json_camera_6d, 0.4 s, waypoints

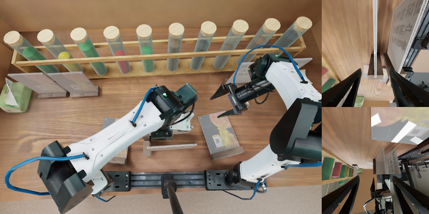R 213 -1 671, -71 42 57, 28 90 -32, 71. L -4 72 631, -7 31 95, 5 95 -31, 59. Camera 786, 0 -31 -95
{"right": {"position": [0.213, -0.001, 0.671], "rotation": [0.651, 0.071, 0.756, 0.277, 0.905, -0.323], "gripper": 0.071}, "left": {"position": [-0.004, 0.072, 0.631], "rotation": [0.996, -0.030, 0.082, 0.054, 0.950, -0.308], "gripper": 0.059}}

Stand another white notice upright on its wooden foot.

{"right": {"position": [0.198, 0.012, 0.667], "rotation": [0.534, 0.116, 0.838, 0.287, 0.907, -0.309], "gripper": 0.072}, "left": {"position": [-0.004, 0.080, 0.653], "rotation": [0.996, -0.028, 0.085, 0.053, 0.949, -0.310], "gripper": 0.060}}
